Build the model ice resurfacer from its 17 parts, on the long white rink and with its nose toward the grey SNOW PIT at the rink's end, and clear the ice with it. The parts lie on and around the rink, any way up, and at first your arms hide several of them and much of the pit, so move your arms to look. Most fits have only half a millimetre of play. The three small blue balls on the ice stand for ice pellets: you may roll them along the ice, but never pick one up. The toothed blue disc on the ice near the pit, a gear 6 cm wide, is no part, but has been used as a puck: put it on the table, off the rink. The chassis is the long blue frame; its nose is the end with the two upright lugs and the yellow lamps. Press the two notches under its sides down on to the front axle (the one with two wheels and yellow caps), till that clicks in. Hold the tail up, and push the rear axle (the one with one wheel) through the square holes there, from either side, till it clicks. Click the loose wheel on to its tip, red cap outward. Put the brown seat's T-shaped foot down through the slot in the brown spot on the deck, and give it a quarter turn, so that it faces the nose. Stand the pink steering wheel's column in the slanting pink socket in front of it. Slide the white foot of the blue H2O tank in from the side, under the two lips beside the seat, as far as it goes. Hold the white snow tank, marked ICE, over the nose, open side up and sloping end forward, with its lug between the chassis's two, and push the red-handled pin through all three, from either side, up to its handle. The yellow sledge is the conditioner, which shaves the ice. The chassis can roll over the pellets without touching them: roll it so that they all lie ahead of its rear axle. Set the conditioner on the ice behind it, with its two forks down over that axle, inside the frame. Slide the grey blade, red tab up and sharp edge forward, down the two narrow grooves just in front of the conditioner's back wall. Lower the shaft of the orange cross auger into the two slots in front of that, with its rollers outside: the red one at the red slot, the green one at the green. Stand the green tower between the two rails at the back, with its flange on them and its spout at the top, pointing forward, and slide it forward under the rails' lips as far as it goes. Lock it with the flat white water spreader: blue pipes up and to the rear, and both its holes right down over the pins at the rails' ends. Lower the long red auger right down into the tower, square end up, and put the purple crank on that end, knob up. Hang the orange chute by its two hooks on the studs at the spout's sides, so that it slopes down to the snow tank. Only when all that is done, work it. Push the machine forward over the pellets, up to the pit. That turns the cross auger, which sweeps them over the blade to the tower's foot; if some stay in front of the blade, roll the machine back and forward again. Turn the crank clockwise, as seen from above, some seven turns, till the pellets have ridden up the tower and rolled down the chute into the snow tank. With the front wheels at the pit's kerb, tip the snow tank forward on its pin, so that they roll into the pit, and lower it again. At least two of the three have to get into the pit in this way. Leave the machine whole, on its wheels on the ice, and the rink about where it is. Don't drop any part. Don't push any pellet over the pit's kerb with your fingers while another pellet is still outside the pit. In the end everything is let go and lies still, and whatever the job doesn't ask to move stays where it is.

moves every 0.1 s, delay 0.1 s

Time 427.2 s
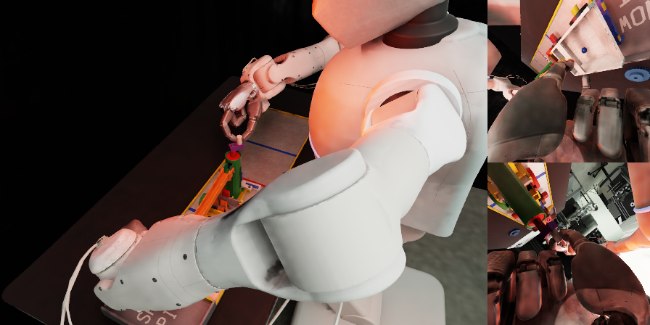C543 R499637420507564424600499509012e585612509 L459654348531591528412517543028e522563298

R498500490
R495500488
R495500490
R492500494
R489500495
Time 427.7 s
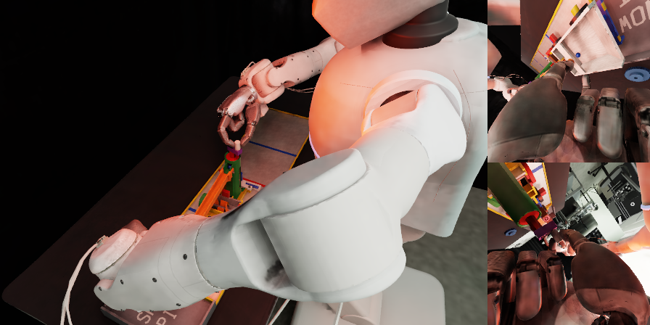C543 R496637415507564424600499509012e581614506 L459654348531591528412517543028e522563298

R491500495
R491500499
R489500503
R490500503
R492500507
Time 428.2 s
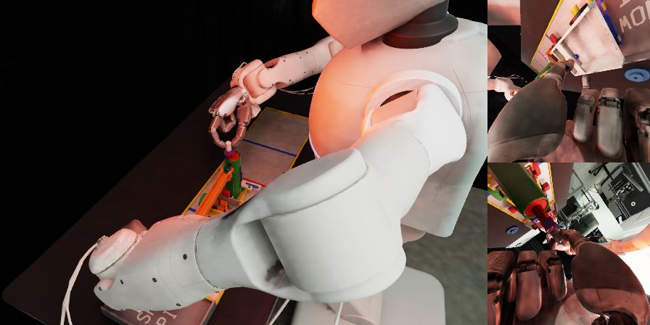C543 R491637415507564424600500509012e578614504 L459654348531591528412517543028e522563298

R493500511
R495500510
R499500510
R501500513
R501500511
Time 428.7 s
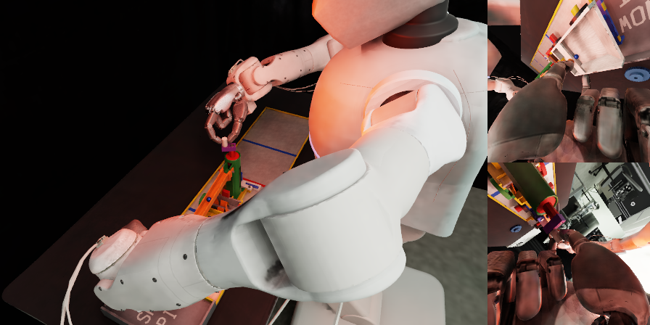C543 R489637420507564424600499509012e578613505 L459654348531591528412517543028e522563298

R505500509
R509500509
R508500508
R510500504
R513500501
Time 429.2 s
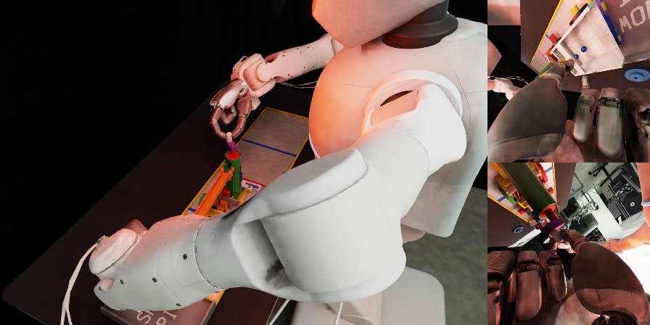C543 R493637424507564424600499509012e582612508 L459654348531591528412517543028e522563298

R510500501
R509500497
R510500493
R508500493
R505500491
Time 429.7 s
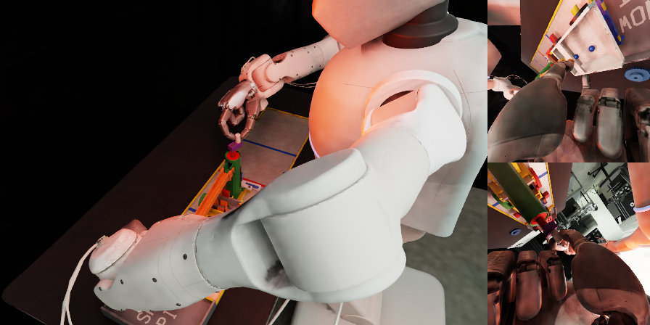C543 R498637422507564424600499509012e585612509 L459654348531591528412517543028e522563298

R503500488
R502500489
R498500490
R495500488
R495500490
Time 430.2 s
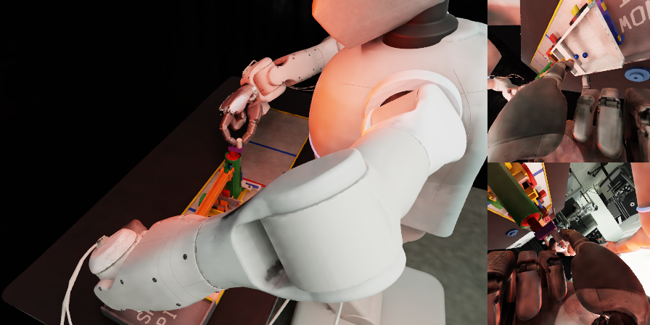C543 R498637417507564424600499509012e584614507 L459654348531591528412517543028e522563298

R492500493
R489500495
R491500496
R491500500
R488500503
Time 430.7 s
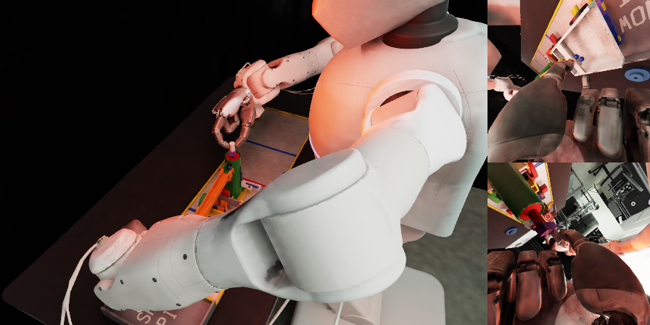C543 R493637414507564424600499509012e579615504 L459654348531591528412517543028e522563298

R490500503
R493500506
R494500510
R495500509
R498500509
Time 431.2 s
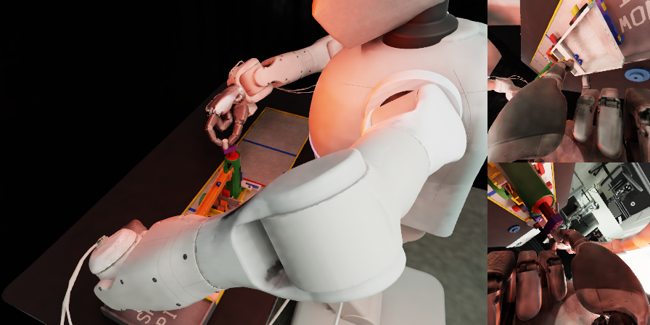C543 R489637418507564424600499509012e577614504 L459654348531591528412517543028e522563298

R500500510
R501500510
R501500508
R503500506
R505500505
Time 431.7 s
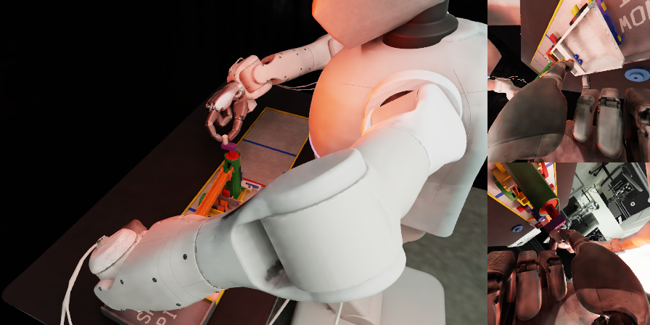C543 R489637422507564424600499509012e579613506 L459654348531591528412517543028e522563298

R505500504
R504500504
R503500504
R503500503
R503500502
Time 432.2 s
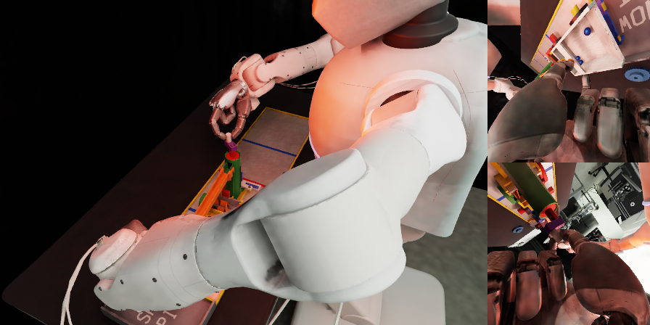C543 R491637424507564424600499509012e581612507 L459654348531591528412517543028e522563298

R503500502
R503500501
R503500500
R504500500
R504500500
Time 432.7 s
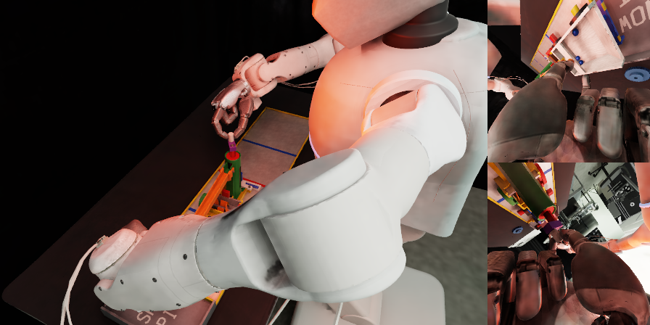C543 R493637424507564424600499509012e582612508 L459654348531591528412517543028e522563298

R503500500
R503500500
R504500501
R504500501
R502500500
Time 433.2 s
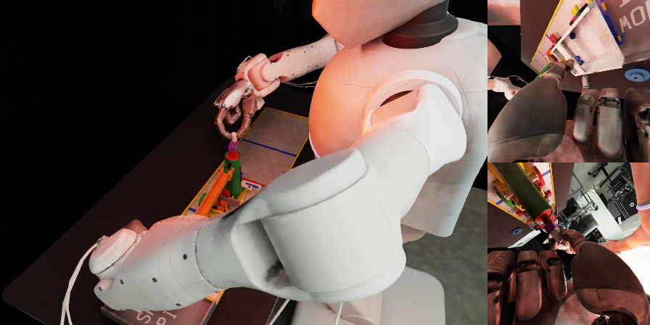C543 R495637424507564424600499509012e584612509 L459654348531591528412517543028e522563298

hold
hold
hold
hold
hold
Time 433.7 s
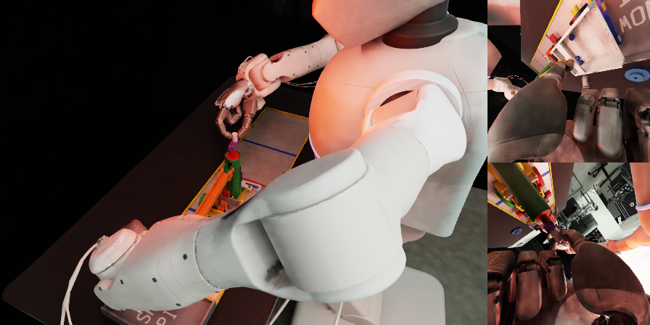C543 R495637424507564424600499509012e584612509 L459654348531591528412517543028e522563298

hold
L497485505
L495470509
L497480506
L499495502
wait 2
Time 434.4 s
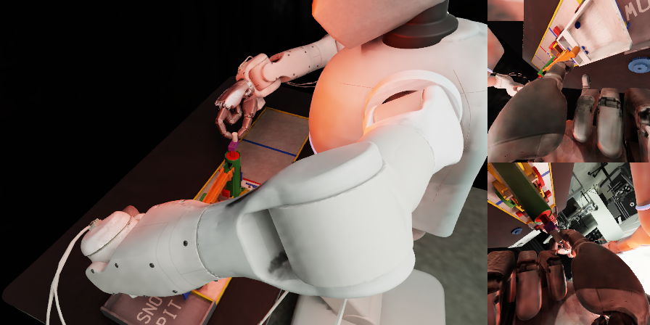C543 R495637424507564424600499509012e584612509 L457646351531591528412517543028e523559299

hold
L499499503499500501500e499497502
L496497512498499502500e495490508
L494495523498496503500e491482516
L494495531496494503500e488474523
L494497534494492504500e486470531
L497501533492489504500e487466539
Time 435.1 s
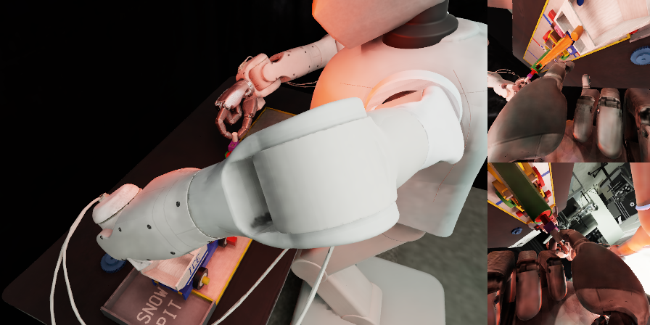C543 R495637424507564424600499509012e584612509 L454645364524594525407515534028e519550309

L502505527489485503500e489465545
L506509517487482503500e492467549
L509511503485480503500e495470552
L512512490483479503500e499474553
L513510479481479504500e502479551
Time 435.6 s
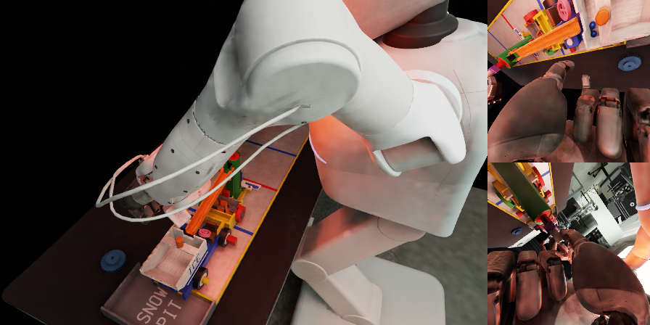C543 R495637424507564424600499509012e584612509 L458650369513599507401513494028e515534332

L514506473482480505500e505484546
L513501471484483505500e506488539
L511498475488487504500e506492529
L507498485493492502500e504496517
L502499495497497501500e501499506
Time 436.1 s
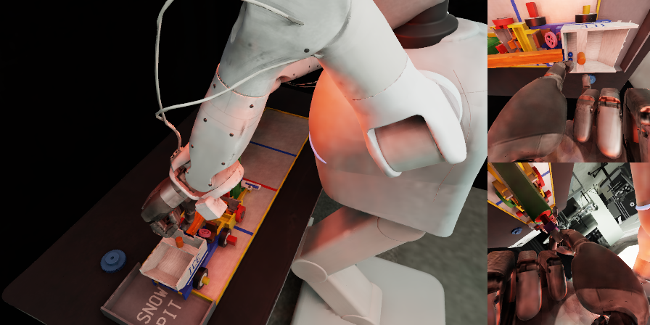C543 R495637424507564424600499509012e584612509 L464651357507599486406502466028e517528350

hold
hold
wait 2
L500503500
L500506499
L500506499
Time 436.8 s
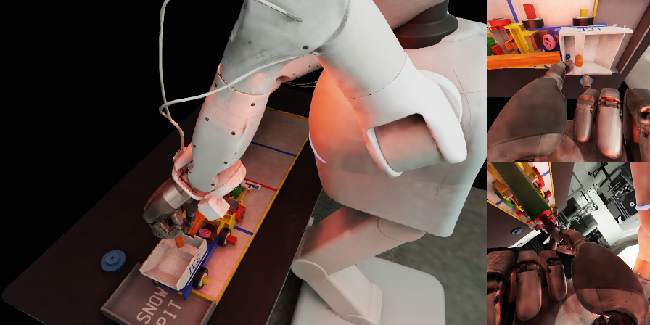C543 R495637424507564424600499509012e584612509 L464652356507598484407501464028e516528352

L500505499e498503516
L500505499e498503518
L500504500
L501504500
L500504500
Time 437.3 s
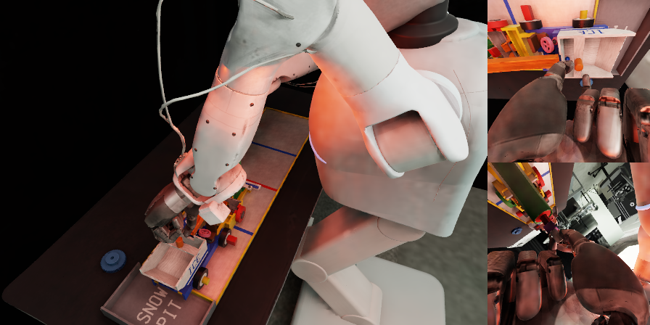C543 R495637424507564424600499509012e584612509 L465654356507598484407501464028e515530357

L500503499
L500502499
L500502500
L500503500e499502506
L500504499e498503506
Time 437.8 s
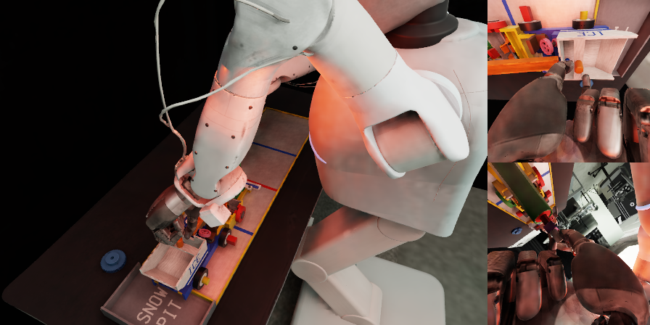C543 R495637424507564424600499509012e584612509 L465656356507598484407501464028e514531357

L500503499
L500503500
L500504500
L500504500
hold
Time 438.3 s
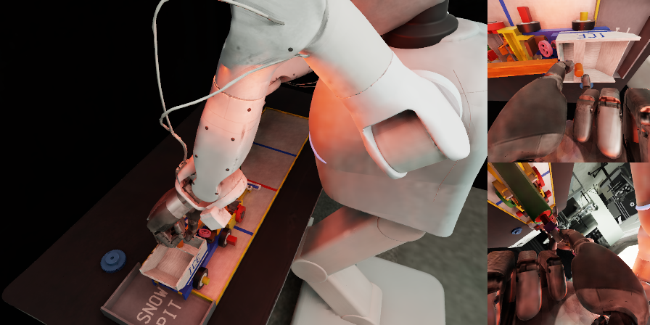C543 R495637424507564424600499509012e584612509 L465658356507598484407501464028e513532359

L500500500500499500472
L500500500500499500472
L500500500500500500488
L500500500500500500488
L500500500500500500488
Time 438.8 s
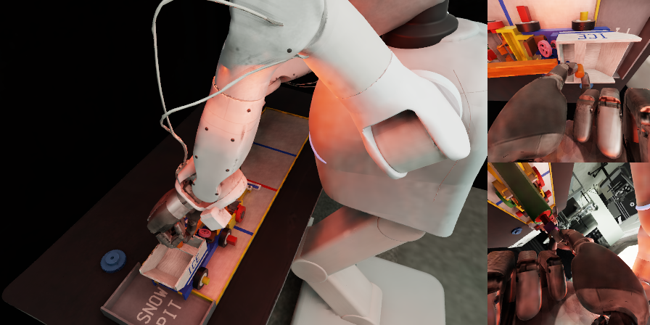C543 R495637424507564424600499509012e584612509 L465658355507598484407500464014e513532359

hold
hold
hold
hold
hold
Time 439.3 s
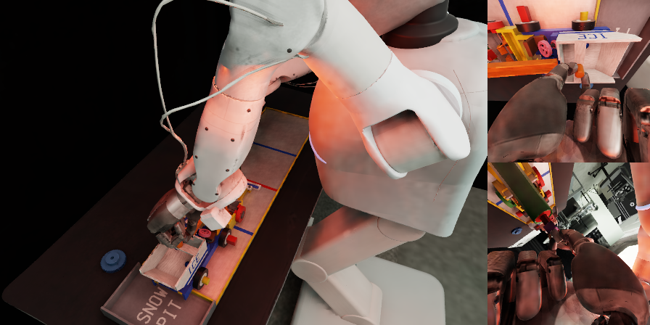C543 R495637424507564424600499509012e584612509 L465658355507598484407500464014e513532359

hold
hold
hold
hold
hold
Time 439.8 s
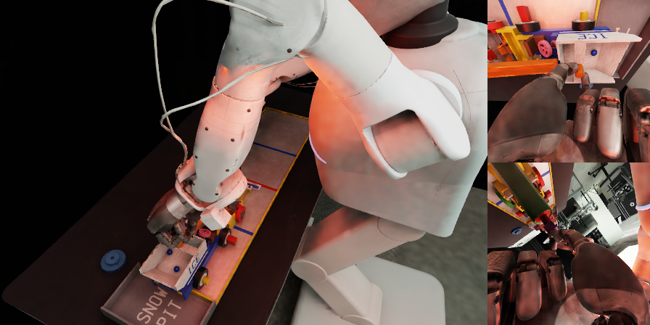C543 R495637424507564424600499509012e584612509 L465658356507598484407500464014e513532359

hold
hold
hold
hold
hold
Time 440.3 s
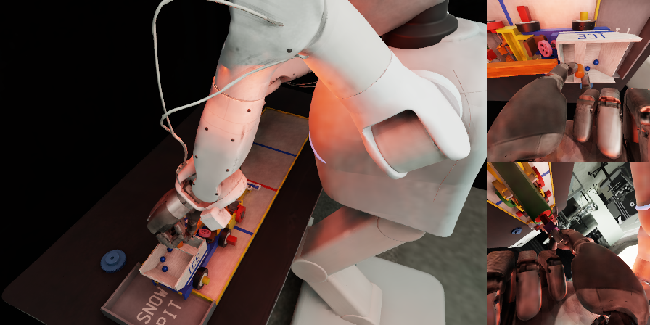C543 R495637424507564424600499509012e584612509 L465658356507598484407500464014e513532359

hold
hold
hold
hold
hold
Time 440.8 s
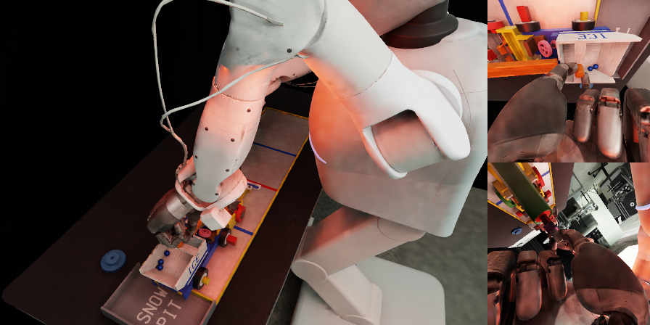C543 R495637424507564424600499509012e584612509 L465658356507598484407500464014e513532359

hold
hold
hold
hold
hold
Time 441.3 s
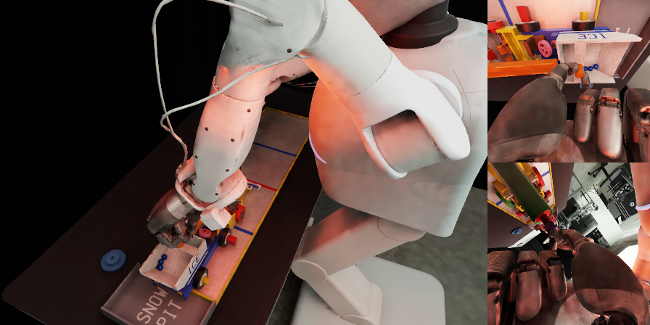C543 R495637424507564424600499509012e584612509 L465658356507598484407500464014e513532358

L498497495506500497490
L496493491512500494490
L497495493510500496490
L497496493510500496490
L496494490513500494490
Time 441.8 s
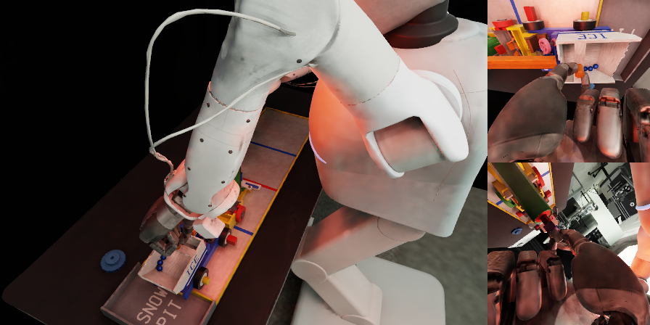C543 R495637424507564424600499509012e584612509 L464656353513599498407511465014e513531348

L497496493510499496490
L496497493510499496490
L495496489513500494490e500505481
L497497492509500496490e499504492
L497498492509500496490
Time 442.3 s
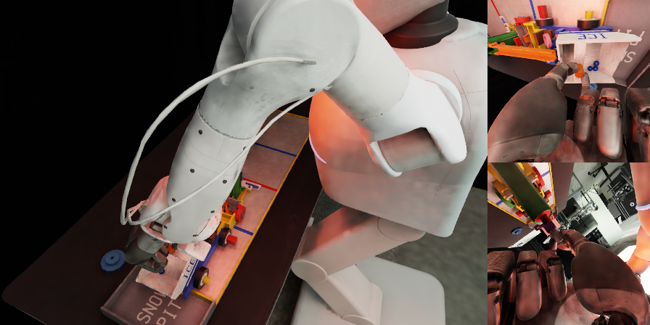C543 R495637424507564424600499509012e584612509 L462654348522596519409527469014e514533336

L495498489514500494490
L497499492510500496490
R500500500500500500517 L497500492509500496490e496510490
R500500500500500500517 L495500489513500494490e495516482
R500500500500500500512 L497501493509500495490
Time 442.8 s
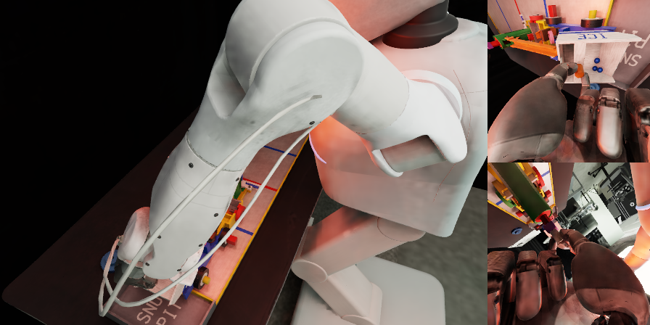C543 R495637424507564424600499509023e584612509 L459653342532586540413543477014e513538327

R500494500 L498501495506500497490
R500488500 L497500495507500497490
R500486501 L498501494508500497490
R500488501 L498501495507500497490e505514476
R500491500 L498501496505500497490e507513476
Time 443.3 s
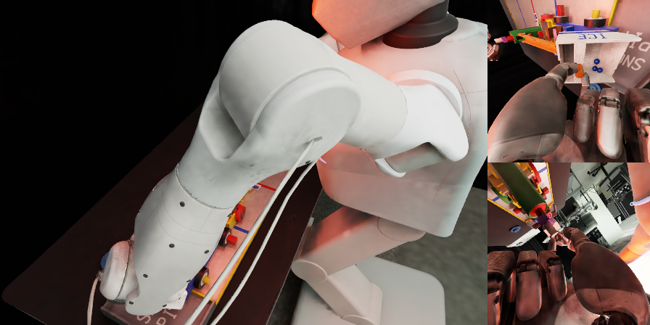C543 R495632424507564424600499509024e584610509 L458654339537579550415550483014e512545320

R500491500 L499500497504499498490
R500491500 L499500498504499499490
R500492500 L499500498504500499490
R500493500 L499501498503500499490e506510484
R500493500 Le508510482
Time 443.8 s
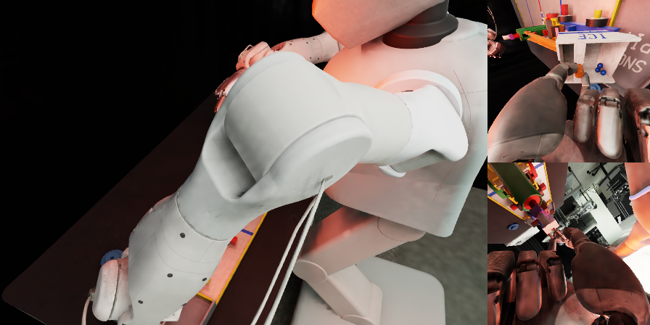C543 R496628424507564424600499509024e584609510 L457654338538574555417553486014e514549313

R500494500 L499500499502500499490
R499494500 L499500499503500499490
R499495500 L500500499
R500495500 L500500499502500499490e506507489
R500496500 Le507509487
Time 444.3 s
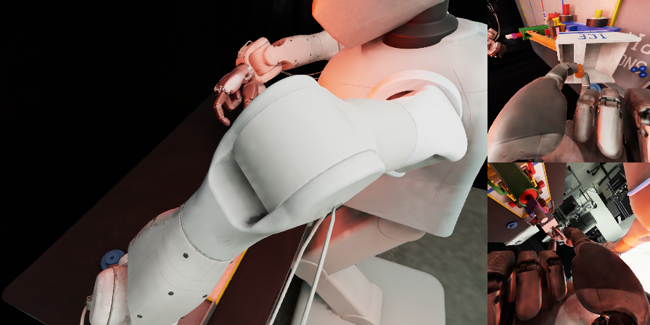C543 R495625424507564424600499509024e583608510 L457654337539572558417555488014e516553308

R500496500 L499500499
R500496500 L499500499501500499490
R500496500 L500500500502500499490
R500496500 L500500500e505508491
R500496500 L499500499e506509489
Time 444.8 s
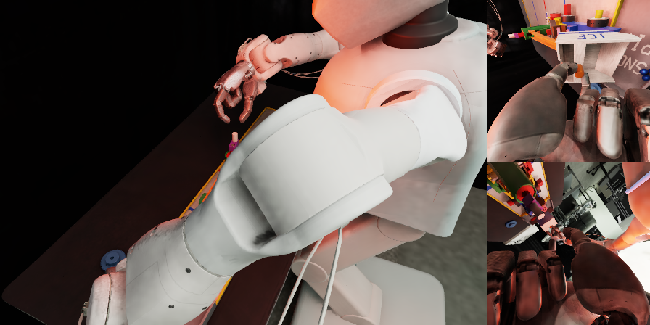C543 R495623424507564424600499509024e583608511 L457654337540570559418556489014e517555305

R500496500 L499500499502500499490
R500496500
R500496500 L500500499502500500490
R500496500
R500498500 Le506509491
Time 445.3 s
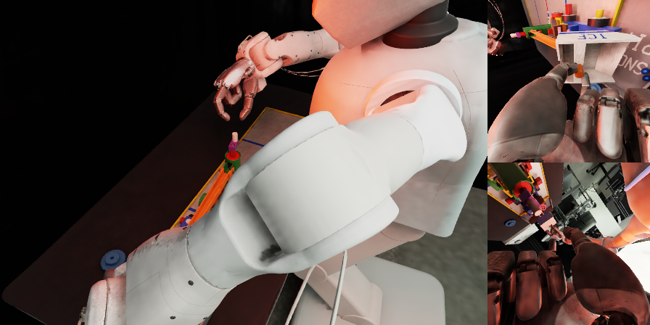C543 R496621424507564424600499509024e583607511 L457654336540568561418557490014e519558302

Le506508491
hold
hold
hold
L502499505494500502490
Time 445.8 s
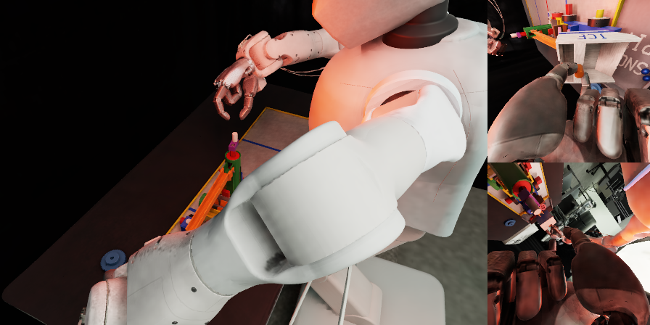C543 R495621424507564424600499509024e583607511 L457654336540568561418557490014e520558301

L504497510487500505490
L502496508490500505490
L503497508490500505490
L505499511486500506490e495470525
L502498508491501504490e491475526
